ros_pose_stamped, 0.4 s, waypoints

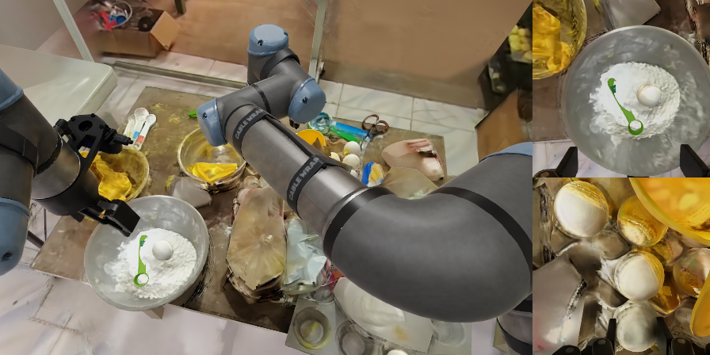R 722 62 55, 0 7 -100, -100 4 0, 37. L 395 289 221, 7 -1 -100, -23 -97 0, 88. Camera 158 2 741, 56 4 -83, 8 -100 0
right_pose: {position: {x: 0.7223, y: 0.0618, z: 0.0550}, orientation: {x: -0.694, y: 0.720, z: 0.024, w: 0.024}}
right_gripper: {position: 0.0368}
left_pose: {position: {x: 0.3948, y: 0.2888, z: 0.2207}, orientation: {x: 0.993, y: -0.115, z: 0.033, w: 0.003}}
left_gripper: {position: 0.0876}

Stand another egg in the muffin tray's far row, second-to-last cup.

right_pose: {position: {x: 0.7223, y: 0.0607, z: 0.0784}, orientation: {x: -0.694, y: 0.720, z: 0.024, w: 0.024}}
right_gripper: {position: 0.0009}
left_pose: {position: {x: 0.3950, y: 0.2894, z: 0.2225}, orientation: {x: 0.993, y: -0.115, z: 0.034, w: 0.004}}
